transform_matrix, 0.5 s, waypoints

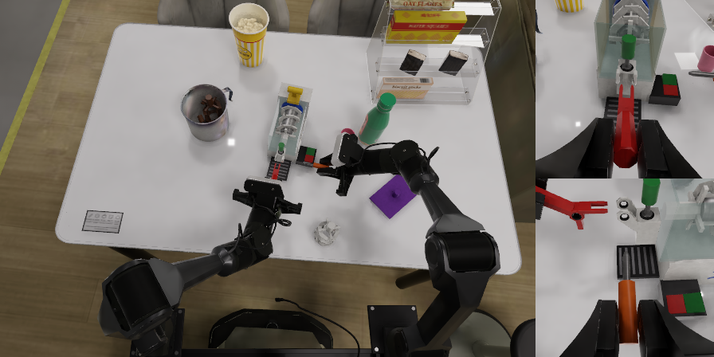R 402 -91 128, 16 75 -65, 98 -21 0, 11. L 343 39 139, 87 -15 -48, -17 -99 1, 13. Camera 13 40 978, 38 1 -92, 6 -100 1
right matrix: 0.138 0.978 0.159 0.402 0.631 -0.210 0.747 -0.091 0.764 -0.003 -0.645 0.128; gripper: 0.011
left matrix: 0.469 -0.170 0.866 0.343 -0.075 -0.985 -0.153 0.039 0.880 0.007 -0.475 0.139; gripper: 0.013

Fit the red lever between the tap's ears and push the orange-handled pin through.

right matrix: 0.138 0.978 0.159 0.402 0.630 -0.211 0.747 -0.091 0.764 -0.003 -0.645 0.128; gripper: 0.000
left matrix: 0.471 -0.155 0.868 0.350 -0.061 -0.988 -0.144 0.038 0.880 0.015 -0.475 0.138; gripper: 0.000
